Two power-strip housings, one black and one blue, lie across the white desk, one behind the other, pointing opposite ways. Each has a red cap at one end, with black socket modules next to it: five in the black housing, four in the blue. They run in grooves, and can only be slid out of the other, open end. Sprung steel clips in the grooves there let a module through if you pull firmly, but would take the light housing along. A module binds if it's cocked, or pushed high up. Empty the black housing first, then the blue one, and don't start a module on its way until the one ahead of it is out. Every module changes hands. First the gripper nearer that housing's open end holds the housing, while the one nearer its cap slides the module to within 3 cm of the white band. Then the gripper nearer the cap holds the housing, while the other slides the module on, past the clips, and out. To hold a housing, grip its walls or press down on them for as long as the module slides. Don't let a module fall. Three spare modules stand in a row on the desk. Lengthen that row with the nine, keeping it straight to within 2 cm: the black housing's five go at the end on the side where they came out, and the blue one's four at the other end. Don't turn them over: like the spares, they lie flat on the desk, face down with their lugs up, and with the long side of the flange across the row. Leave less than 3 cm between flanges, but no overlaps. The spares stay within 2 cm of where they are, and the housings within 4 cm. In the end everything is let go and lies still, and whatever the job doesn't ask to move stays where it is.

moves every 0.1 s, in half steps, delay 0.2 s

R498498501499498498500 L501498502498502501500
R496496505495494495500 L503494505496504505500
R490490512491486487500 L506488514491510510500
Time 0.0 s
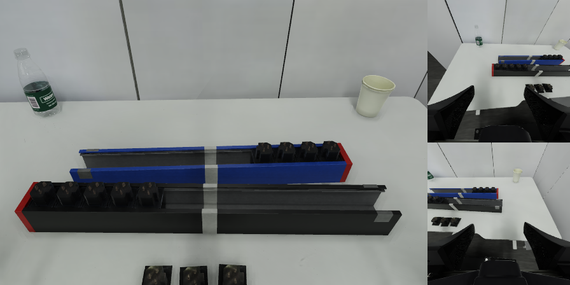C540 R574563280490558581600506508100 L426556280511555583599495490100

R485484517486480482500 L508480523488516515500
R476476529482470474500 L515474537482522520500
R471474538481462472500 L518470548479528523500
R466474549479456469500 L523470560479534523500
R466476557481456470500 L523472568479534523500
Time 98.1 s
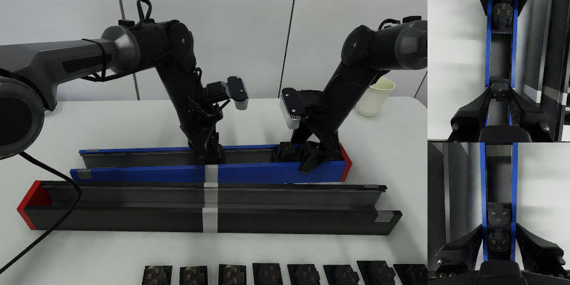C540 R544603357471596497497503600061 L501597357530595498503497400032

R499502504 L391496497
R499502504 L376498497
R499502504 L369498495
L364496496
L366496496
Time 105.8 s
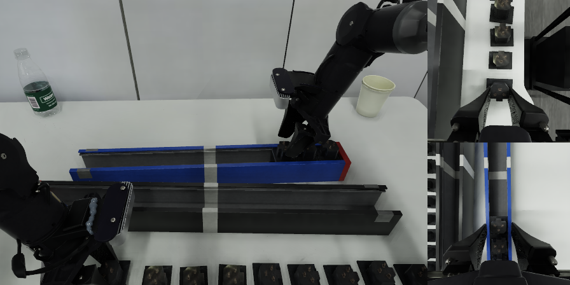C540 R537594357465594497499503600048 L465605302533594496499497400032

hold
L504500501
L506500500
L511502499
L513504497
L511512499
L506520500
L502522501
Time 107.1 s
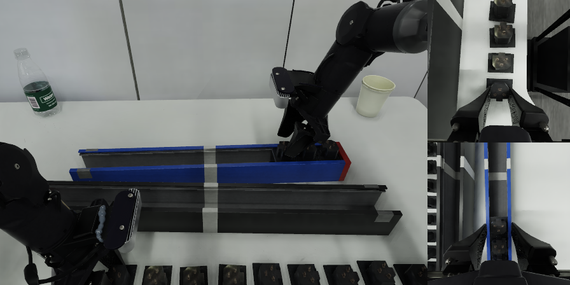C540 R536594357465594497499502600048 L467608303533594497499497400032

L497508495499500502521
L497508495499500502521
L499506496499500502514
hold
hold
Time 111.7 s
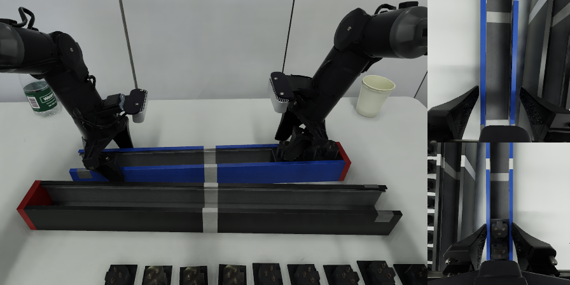C540 R535596357464593496497503600043 L458602355527596496501495400076

R502514501498502499490 L503504503501498498490
R504514501498502499490 L503504503501498498490
R504514501498502499491 L503504503501498498490
R494514500 L503500503
R484514500 L503496503
R457514498 L503496505
R431514495 L503496505
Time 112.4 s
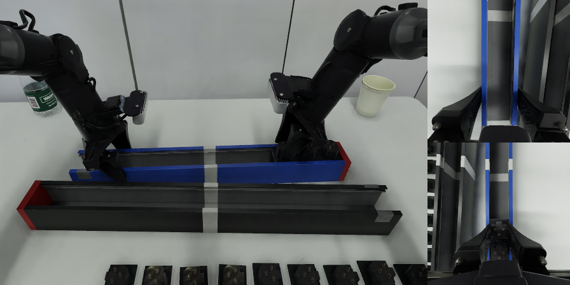C540 R535596357463593497497502600031 L458602355527596496501496400062

R404512496 L503496505
R391512495 L503496505
R393514497 L503496505
R399514497 L503496505
R413514499 L503496505
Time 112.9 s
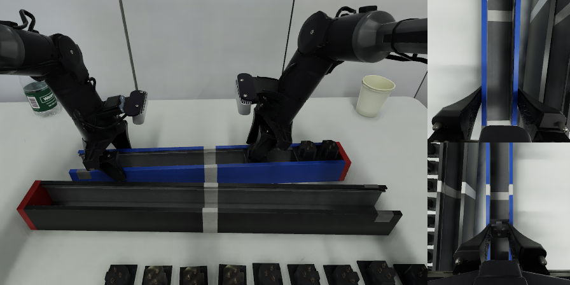C540 R518596356462593497497502600032 L458602355527596496501496400062

R424514498 L503496505
R449514498 L503496503
R467514499497502495490 L503496503
R485514500495502495540 L501496502
R498514499495502495540 L501496502
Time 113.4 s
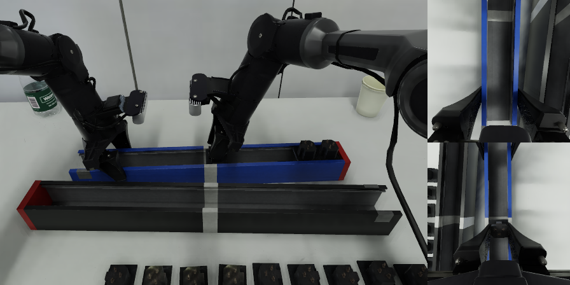C540 R501596356462592498497501600032 L458602356527596497502496400062

R504510501497500497540 L503496503502498499521
R506506500497500497520 L503496503502498499521
R516504500497500495507 L502484501502498499514
R529502502 L500474500
R559502504500500494500 L510458501503500497500
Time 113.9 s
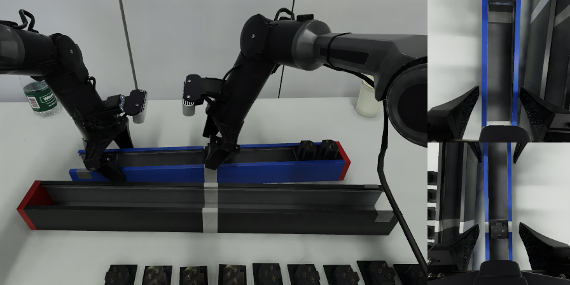C540 R499596356463593497498502600081 L458602356527596497502496400081

R588502506500500492500 L521446500
R621500513502502492500 L551448497499500496500
R639500515503502490500 L576454496499500496500
R647500518505502491500 L607472494500500494500
R647500516505500491500 L624488493
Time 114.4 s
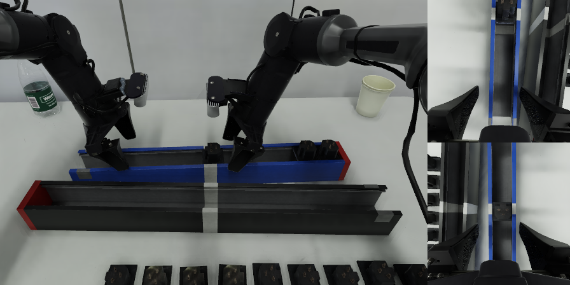C540 R512596354466594495497505600082 L462594358529596500503499400082

R637500515505500491500 L631502492497500495466
R627502512504500493500 L633508493497500495466
R597502508502498492500 L620508494497500497480
R575502506502498494500 L607508494
R543502503 L576508494
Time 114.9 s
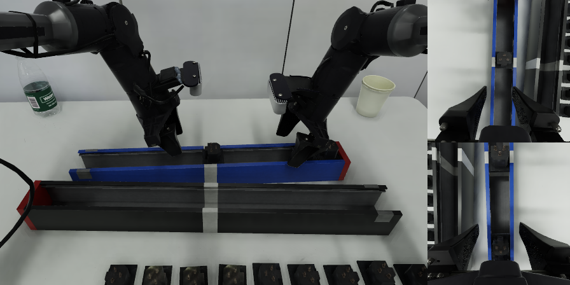C540 R539596357469595497499503600082 L487591360534594502503501400050

R525502499 L550508493
R515502498 L522510494
R513502499 L506510493
R513500499 L500508494
R513500499 L498508493
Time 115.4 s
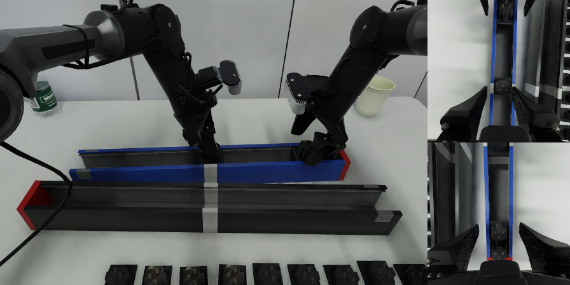C540 R545596358470595498498502600082 L500591360535594502504500400049

R513502499 L498508491
R513502499 L498508491
R513502499 L498508493
R513502499 L498508493
R513502499 L498508493
R510502501 L498508493
R506500500 L498508491
L500508494
L502508494
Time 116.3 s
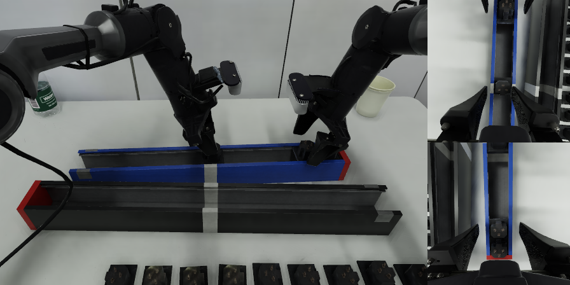C540 R546596358471596498498502600082 L500591360534594502504500400049

L500506494
L500506494
L499504496
L499504496
L500504494
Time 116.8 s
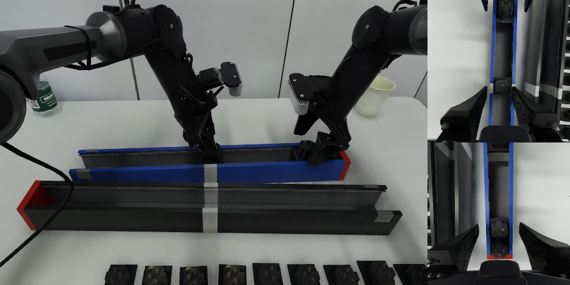C540 R546596358471596497498502600082 L500591360534594501503500400049

L501504496
L499504496
L499504496
L501504496
L501504496
L501504496
R500512500 L504510495
R500522500 L506514493
R499538502 L508522492497500503500
R499554502 L509530490495500505500
R499556502498500499500 L506528493495500505500
R499548502 L503520497
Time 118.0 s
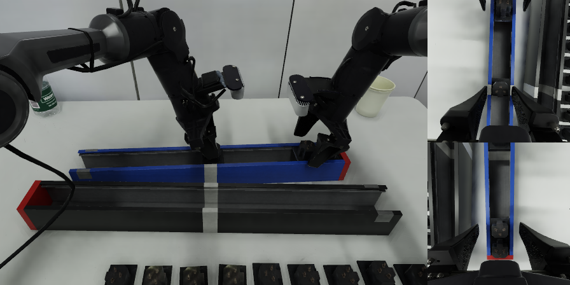C540 R546598358471596497497502600082 L501593359533594500503499400049

R498532501498500501469 L502508501499500502473
R498520501499500502469 L502502501500500500473
R496514499499502502482 L502500501500500500486
R496512499499502502491 L500502500500500500490
R496512499499502502490 L500502500500500500490
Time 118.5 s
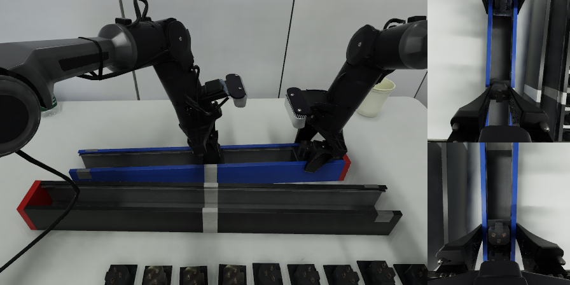C540 R547603358472596496497503600061 L502596358532595498503497400032

R496514499499502502490 L500502500500500500490
R496510499 L490500499
R496506499 L478500498
R496504499 L447502496
R496504499 L419502494
R498504499 L391502495
R498504499 L376500497
R498504501 L367500494
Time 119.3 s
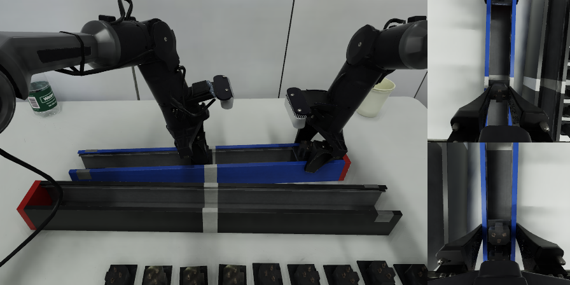C540 R547603358472596496497503600062 L494596357531595498503497400032

R498504499 L365500494
R498504499 L367500494
R500504500 L368498497
R500504500 L379498496
R500504500 L385498495
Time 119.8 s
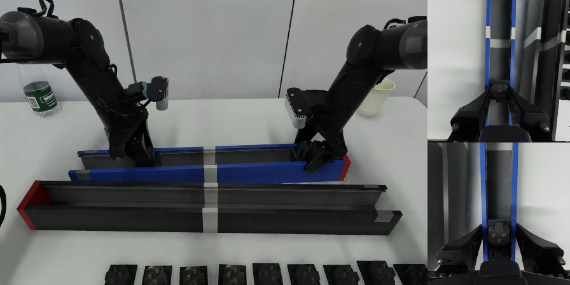C540 R547603358472596496496503600062 L467596356531595497503496400032

R500504500 L396498494
R501504498 L403496492
R501504498 L411498492
R501504498 L413498491
R502504499 L420498490
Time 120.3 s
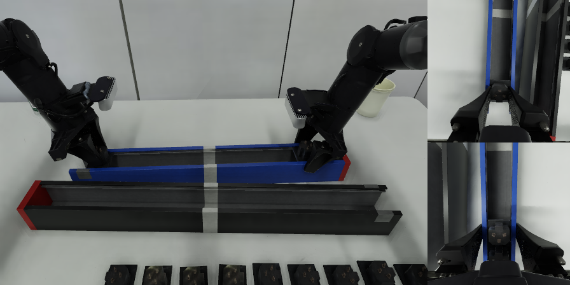C540 R547603358471596496497503600062 L446596356532595498503497400032

R502504499 L426498490
R502504499 L436498491
R502504499 L442496490
R502504499 L457496492
L469496493
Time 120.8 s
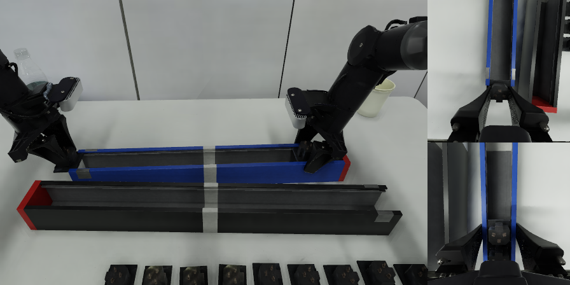C540 R546603357471596497498503600062 L432596355533594498504497400032

L483498495
L491498495
L497498497
L497498497
L497498497
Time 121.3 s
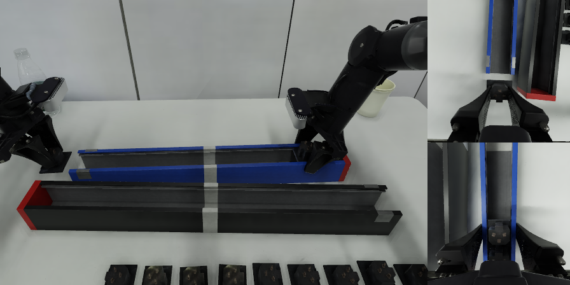C540 R547603357471596497498503600062 L427596354533594498504497400032

L497498497
L497498497
L497498497
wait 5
R500502500498502499521 L504492501
R500502500498502499521 L508484500
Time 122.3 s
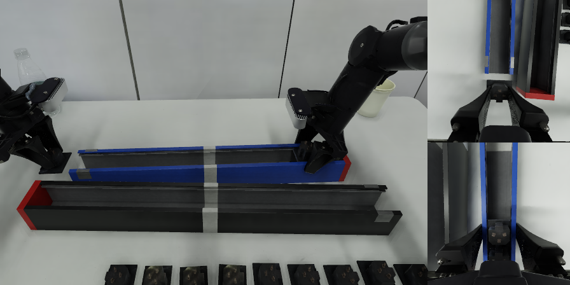C540 R547603357471596497498503600062 L427596354533594498503496400032

R498500501500502500515 L519470484
R493496504 L529458471
R490488506 L543460427
R490480506 L554470388
R490466508 L559486354
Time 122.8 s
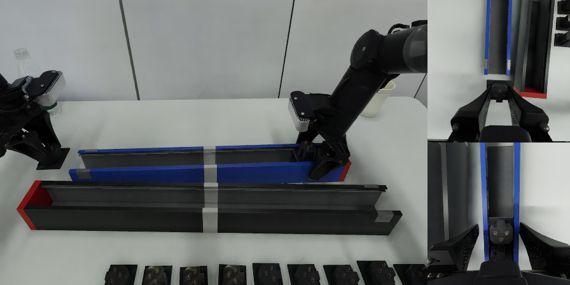C540 R548604356471596495499505600082 L428591351533594499503497400032

R490452508506498502500 L560496344502500501490
R490440508505498505500 L560504342
R492432508507498506500 L560508344
R492438508508498508500 L559528369503498497490
R488446507508498510500 L556548393
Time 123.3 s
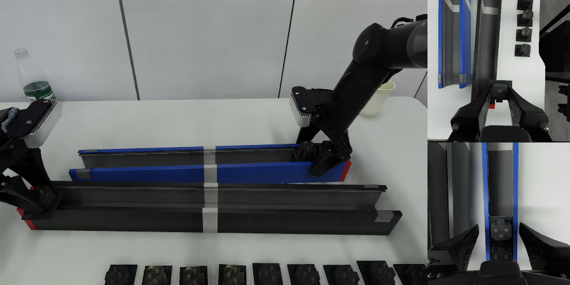C540 R548601356470595495499505600082 L439587319532595496500496400032

R486458506508498510500 L554566438
R486468506506498508500 L552572471504496499490
R484472504505496505466 L543570495504496499490
R484476504505496504466 L535572501
R486476505505496504479 L522560504
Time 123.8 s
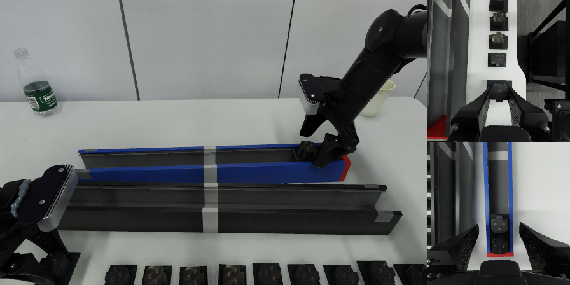C540 R549597357466594497500503600075 L450597301533594496498496400032

R486476505505498504500 L512550501
R487476503 L506534500
R487476503 L503526497
R486478505 L501518496
R486478505 L501512496
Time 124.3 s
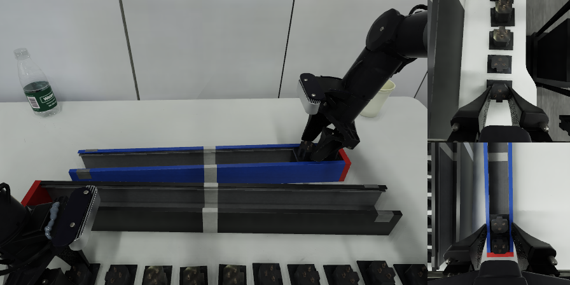C540 R548596357466594497499503600048 L454606302533594498499498400032

R486478505 L502510494499500502521
R486478505 L502510494499498502521
R486478506 L499510496499498502514
R486478506505498504500 L499508496
R488480505 L500508494
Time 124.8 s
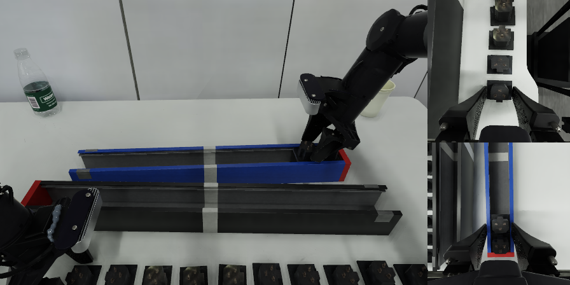C540 R548596357466594497499503600048 L454607302533594498498498400051

R488482505 L500508494
R490484506 L500508494
R490484506 L500498494
R490484506 L502486494
R490484506 L503458505
